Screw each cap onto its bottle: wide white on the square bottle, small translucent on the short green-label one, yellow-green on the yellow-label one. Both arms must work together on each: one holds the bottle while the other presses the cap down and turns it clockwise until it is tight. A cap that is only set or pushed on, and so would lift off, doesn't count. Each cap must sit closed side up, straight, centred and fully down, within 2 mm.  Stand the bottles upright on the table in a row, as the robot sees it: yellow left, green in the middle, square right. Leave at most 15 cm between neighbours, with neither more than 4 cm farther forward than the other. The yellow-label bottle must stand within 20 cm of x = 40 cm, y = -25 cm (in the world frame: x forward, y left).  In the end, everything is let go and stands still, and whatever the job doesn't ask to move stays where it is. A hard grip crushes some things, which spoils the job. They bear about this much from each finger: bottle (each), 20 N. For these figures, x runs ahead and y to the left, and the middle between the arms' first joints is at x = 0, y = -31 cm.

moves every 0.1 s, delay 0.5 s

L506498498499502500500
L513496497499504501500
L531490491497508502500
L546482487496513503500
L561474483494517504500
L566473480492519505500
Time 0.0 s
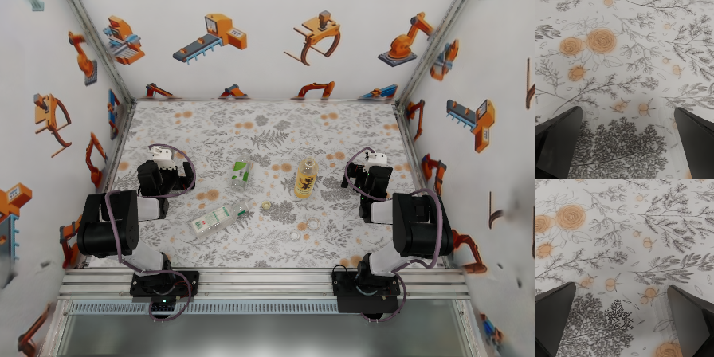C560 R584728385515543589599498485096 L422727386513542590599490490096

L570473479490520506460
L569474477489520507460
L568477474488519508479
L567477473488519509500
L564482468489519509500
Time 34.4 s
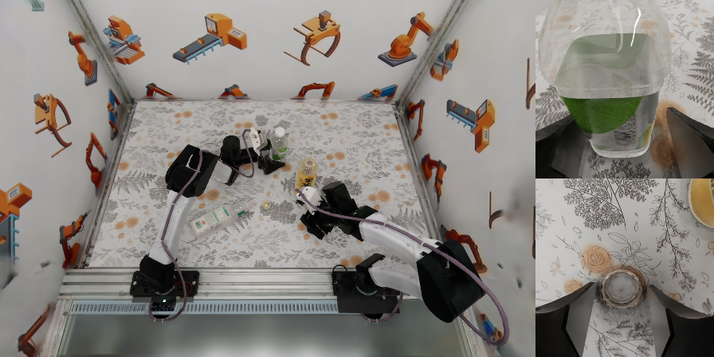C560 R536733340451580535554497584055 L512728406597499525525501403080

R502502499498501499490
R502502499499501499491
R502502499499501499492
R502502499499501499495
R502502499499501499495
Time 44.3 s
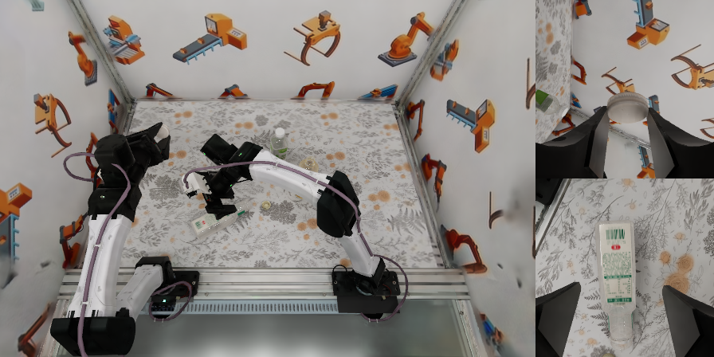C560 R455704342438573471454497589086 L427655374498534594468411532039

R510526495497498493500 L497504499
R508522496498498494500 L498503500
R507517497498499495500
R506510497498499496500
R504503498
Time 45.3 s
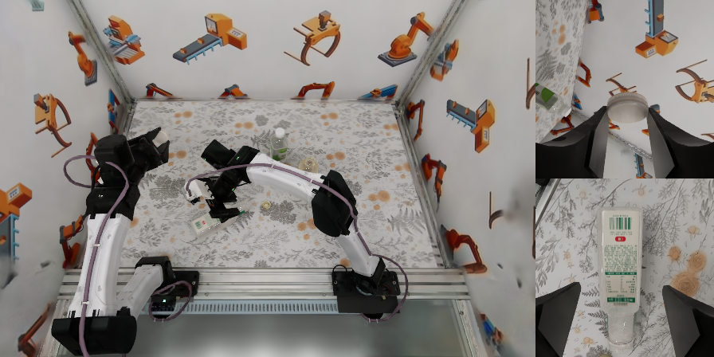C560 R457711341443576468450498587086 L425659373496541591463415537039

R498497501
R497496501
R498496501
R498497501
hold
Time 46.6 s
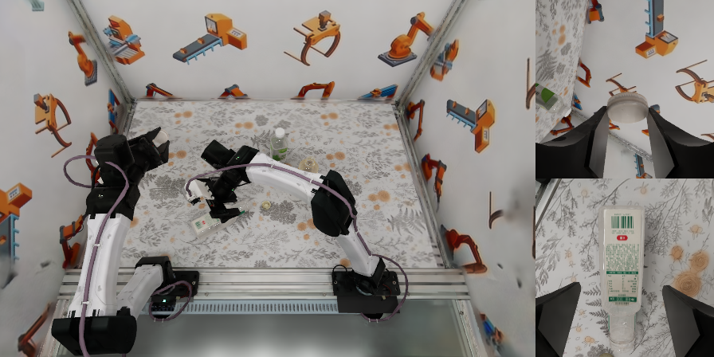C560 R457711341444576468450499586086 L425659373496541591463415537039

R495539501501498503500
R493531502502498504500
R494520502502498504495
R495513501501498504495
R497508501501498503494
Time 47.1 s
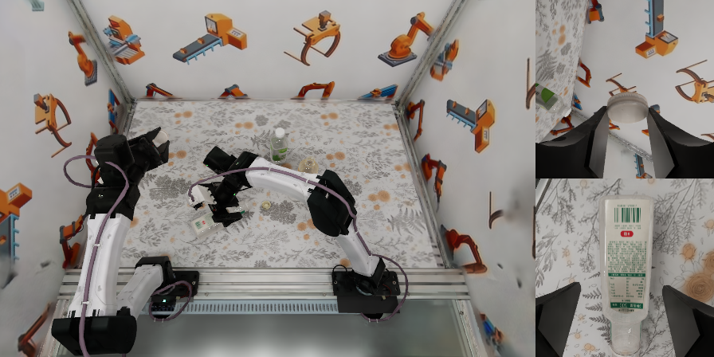C560 R459720340446577467449501586086 L425659373496541591463415537039

R499508499500499502494
R500508497500499501494
R500508497499499501494
R501508497499499501494 L500502500
R500506498499499501494 L500503500
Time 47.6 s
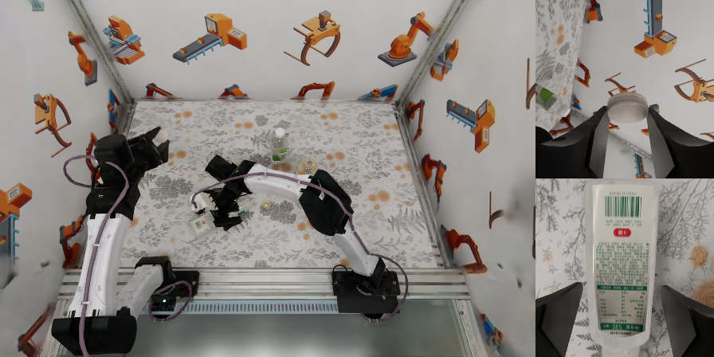C560 R458728341445577467448499586081 L425658373496541591463415536039

R500504498500499501494 L500503500
R499501499500499501494
R500500500500500500494
R500499500500500500494
R500499500500500500494
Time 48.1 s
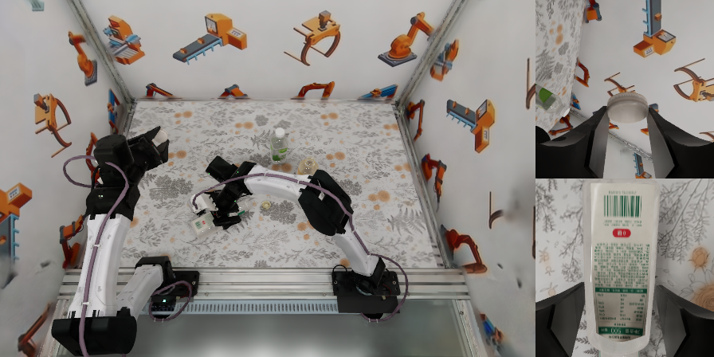C560 R458729340445576467448499585070 L425658373496540591463414536039

R500499500500500500494
R500499500500500500494
R500499500500500500494
hold
hold
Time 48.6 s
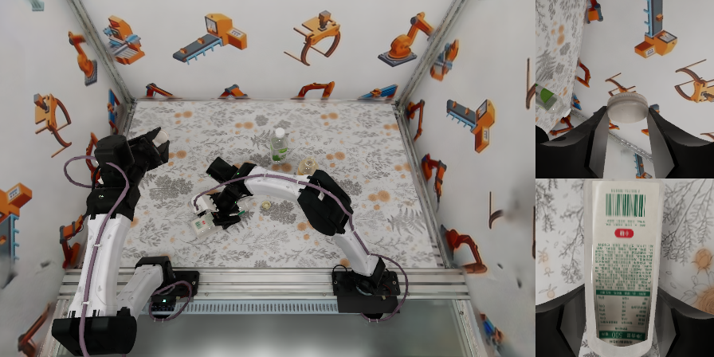C560 R457730340444576467447499585061 L425659373496541591463415536039

hold
R500493500500500500507
R500487500
R502472501499502500500
R504456502499505499500
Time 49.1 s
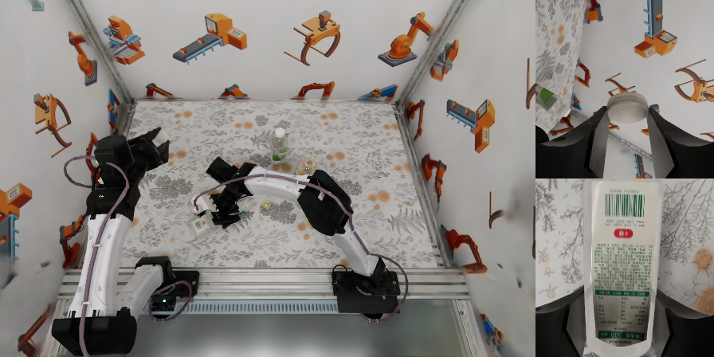C560 R457730340444576467447499585054 L425659373496541591463415536039

R513442504497515498500
R523433505494524496500
R537429509492537493500
R547432514490547491500
R555442516488554488500
R557450515486557486500
R557454515485558486500
R558455514485559486500
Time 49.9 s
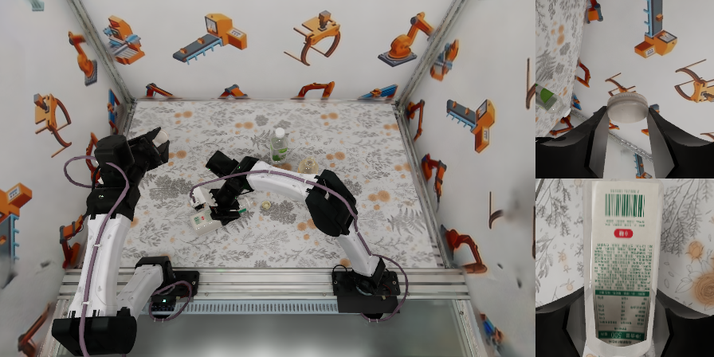C560 R459719340443576469457504590054 L425659373496541591463415536039

R559454513485560487500
R559452513486560487500
R552452518489560491500 L509500497500504500500
R548455522491560495500 L518500494500507499500
R541466528493561500500 L538501486501516499500
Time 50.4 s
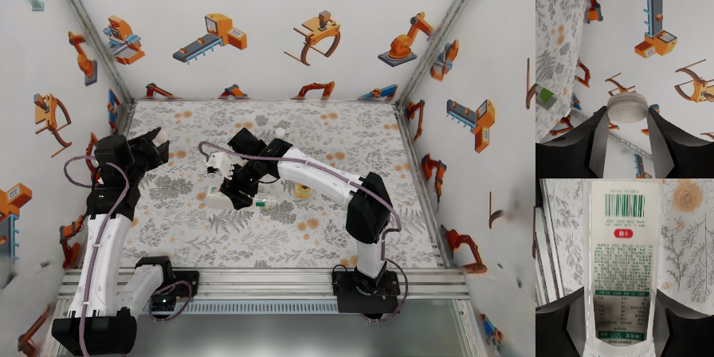C560 R474700346440580491509517598054 L425659373496541591463415536039

R534473533495561504500 L557503479501524498500
R527477539498562507500 L574505473501532497500
R523479542500562508500 L582505470501536496500
R520481545502562510500 L586504469501537496500
R519481548504563511500 L586503469502537495500
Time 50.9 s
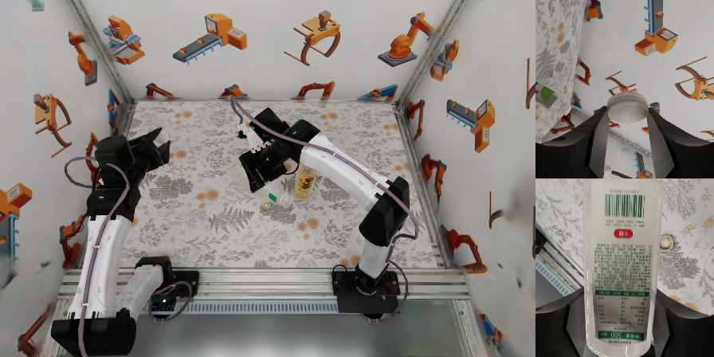C560 R491688353454588512569528566054 L426658372497540592463414536039

R520481551505563511500 L579502477503532495500
R520482552505564511500 L571504487503528496500
R519482551505560510500 L558506503502519497500
R518484550505556509500 L546507513501512497500
R518488538504545506500 L531503514502507497500
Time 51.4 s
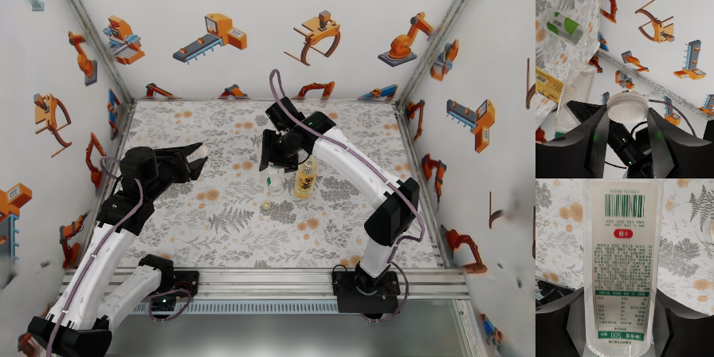C560 R501685366468589533594535498054 L457660361538538585478415547039

R520491527504535503500 L521498510503504497500
R518491517504524501500 L513494505503503497500
R516489512504517499500 L509496502501503498500
R514490510504512499500 L507499501
R513491509504509498500 L506501500
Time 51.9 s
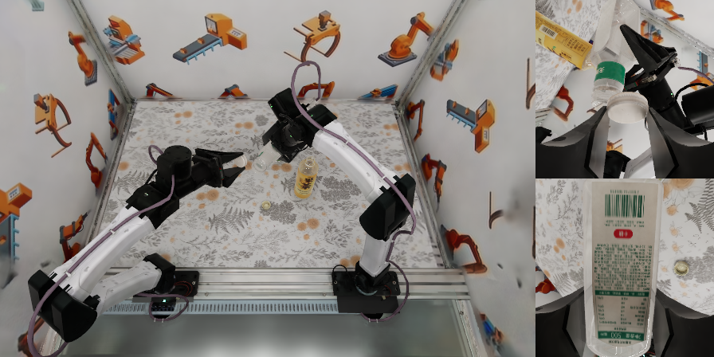C560 R504682382485586549569544443054 L480665359561537570491415552039

R513492508504508498500 L506501500
R513492508504508497500 L506501499
R512492507504507498500 L505500499
R508493505503504498500 L504498498
R505496503502502499500 L502497499
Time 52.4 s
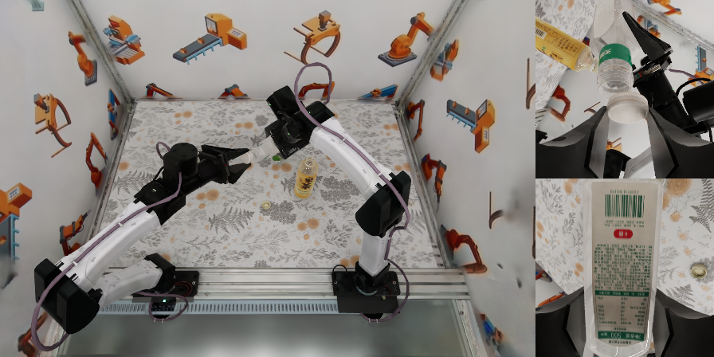C560 R506682385492586550556546431054 L483664361562533571490414550039

R502497501 L501496499
R501498500 L501496500
R500498499 L500496500
L500496501
R499498499 L500496501
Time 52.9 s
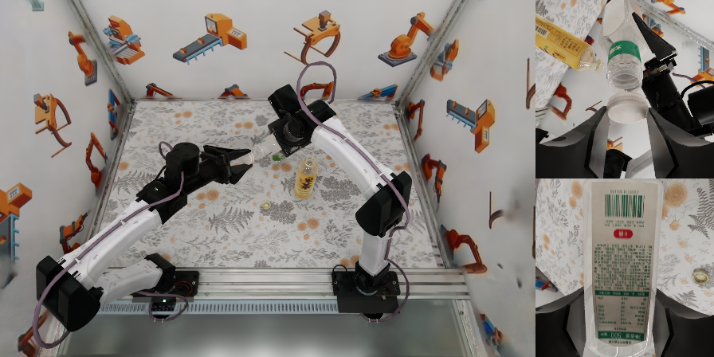C560 R509681387497585553552547428054 L484665361563534569491414551039

L500497501
L500496500
L500497500
L500498500
hold
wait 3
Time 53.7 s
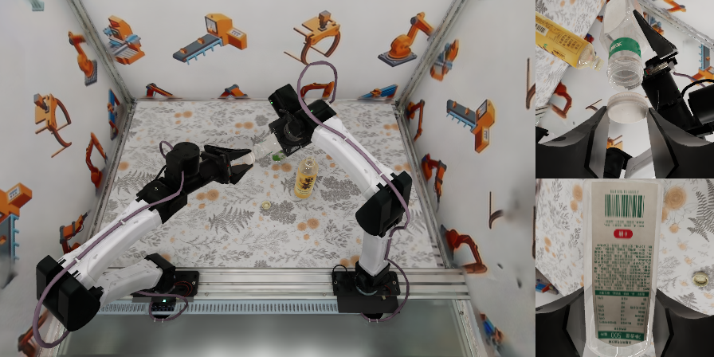C560 R509681387498584553552547428054 L485665361564534569491414551039

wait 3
L500503503500500500504
L502506505
L505509510
L507511512
L507510511
L506507509
L506505509
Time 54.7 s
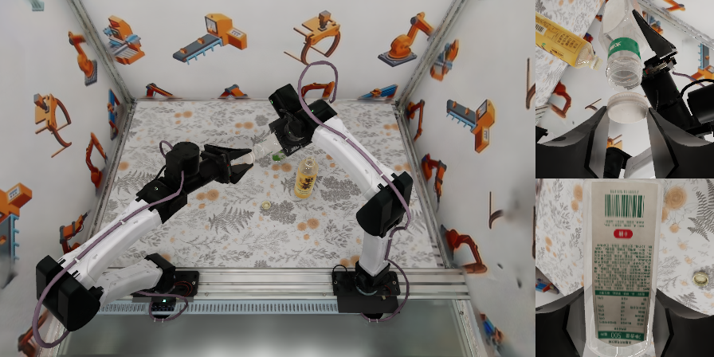C560 R509680387498584554552547428054 L485664361564534569491414551039

L508505509
L507505508
L507504507
L507504508
L506504507
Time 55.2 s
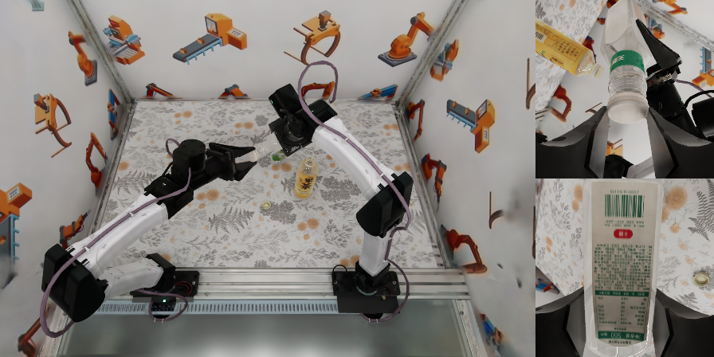C560 R509680387498584554552547429054 L487667365564534569491415551039

L505504505
R496500498 L503504503506502507500
R496500498 L503504503512505513500
R496500497 L503504503521510524500
R496500498 L503504503529514532500
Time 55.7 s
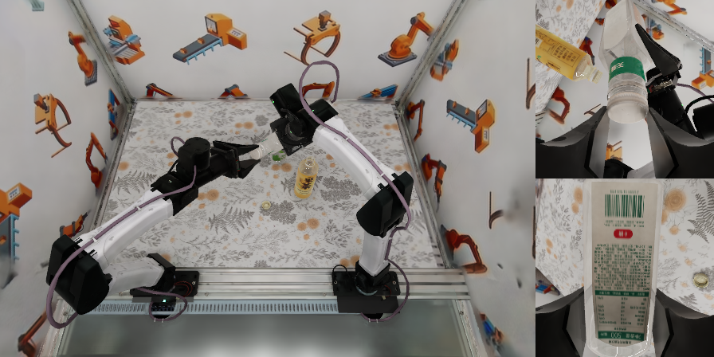C560 R510680388498584554551547428054 L490668367564533569490414551039

R496500497 L502505502534516538500
R495500497 L500506502536517540500
R495500496 L500506502537518542500
R495501496 L500507502537518543500
R495501496 L500507502538518543500
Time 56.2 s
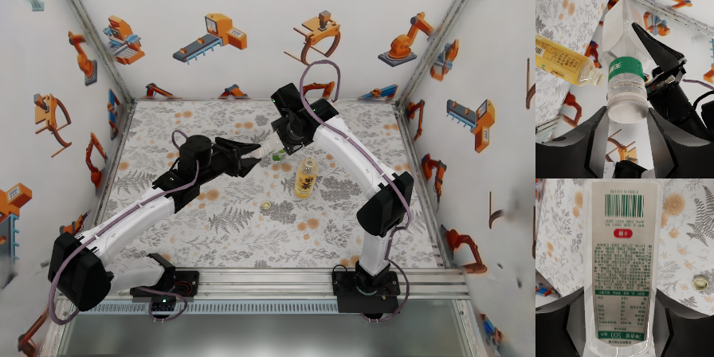C560 R511680388499584554551547428054 L491668368565533569498410544039

R496501497 L499507502538518543500
R497501497 L499508502538518543500
L499508503537518543500
L500508504537518543500
L500509504537518543500
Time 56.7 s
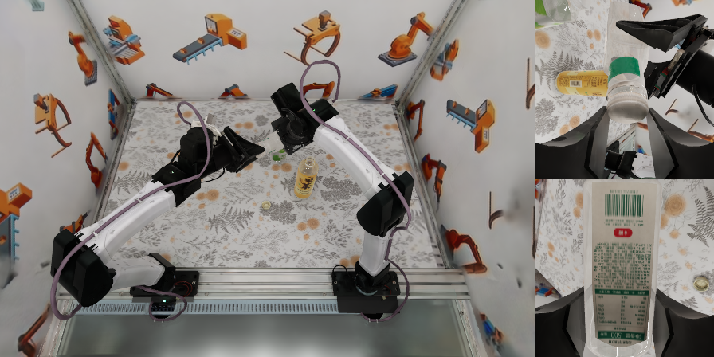C560 R511680388500584555551547428054 L492667368565532569544410500039

L500509505538517543500
L500509505538517544500
L500508505538518544500
L500508506538518544500
L499507506538518544500
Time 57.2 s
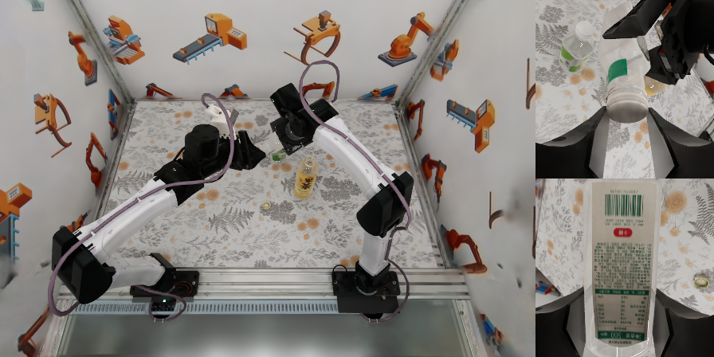C560 R510680388499584555551547428054 L492667367566531569574456449039

L499507506538518544500
L499508507539518544500
L499508507540518545500
L500500500500500500500
R501502496 L500500500500500500500
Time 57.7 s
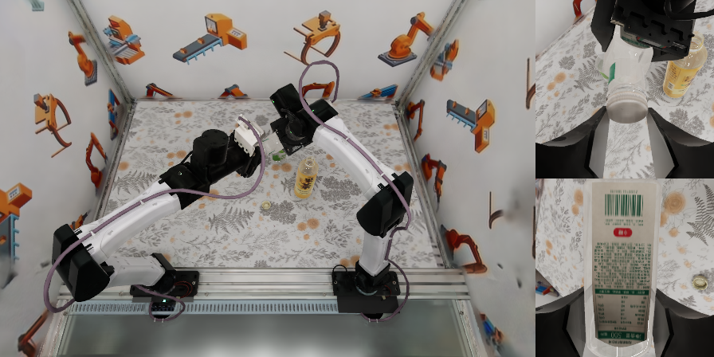C560 R511680388499584554552547428054 L493668367566532568568513428039

R503504494497500498500 L502502498498500498500
R502503496
R502502496
R501502497 L502501501
R501501497 L505502505
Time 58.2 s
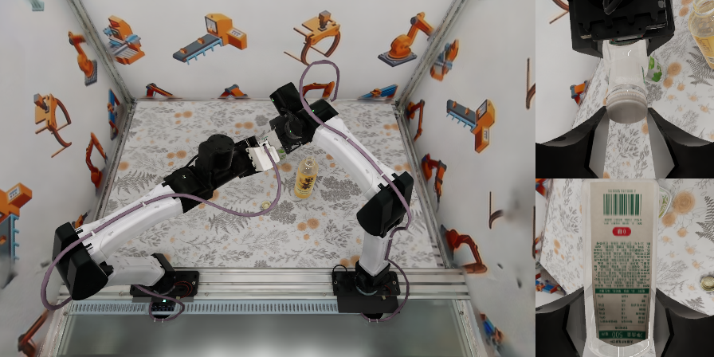C560 R510679389498583556550550429054 L493668367565532568543559431039

R500501498 L505503506
L506503507
L506503508505502505500
L507503509509504509500
R498500499 L507503509513506513500
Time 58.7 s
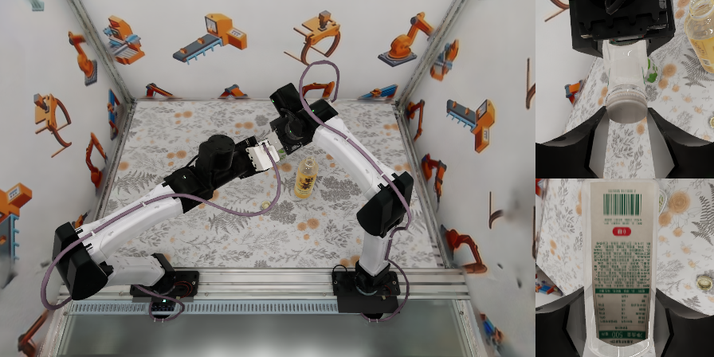C560 R510680389498583556551549429054 L493668367566533568544557430039

R498500499 L507503510517508517500
R497500498 L500500500500500500500
R496501497498497501500 L500500500500500500500
R496501496498497501500
R496500497498497501500
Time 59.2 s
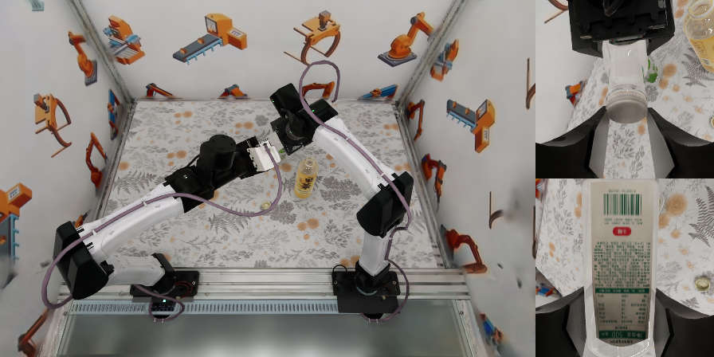C560 R511680388500583556550548428054 L493668367566533568542558431039

R496500498499497501500
R495500498499497501500 L500500501501500501525
R495500498499497501500 L500500501501500501525
R496499500 L500500501501500501516
R508497511503502499500
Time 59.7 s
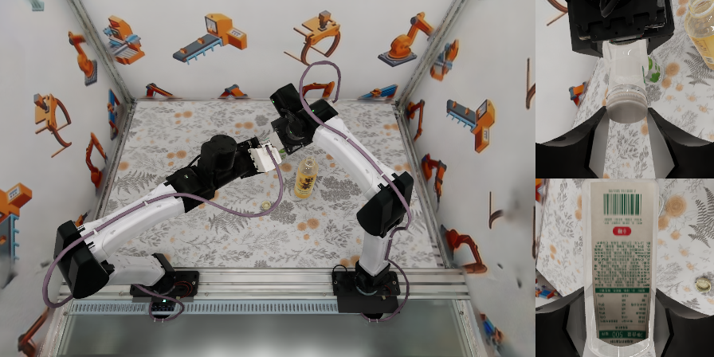C560 R511680389501583556549548428054 L494668367566533568540560431039

R513496515504504497500
R512496515504504497500
R511498514501504500500 L496498497
R511503513498504502500 L493497494
R515509516488506509500 L486498486498499500500
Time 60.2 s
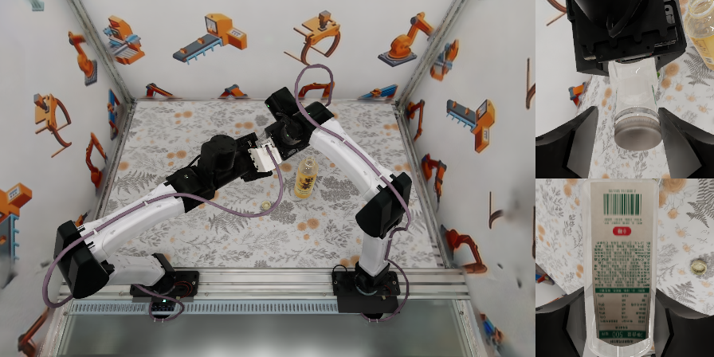C560 R506681383494586550553545429054 L494668367566533568540560431063

R516512518480506517500 L480499478496498500500
R519520521472507525500 L481517474487495501500
R520529518465508531500 L485540474478492502500
R518538515462508537500 L496574482466487505500
R516541513463509541500 L504594488458484506500
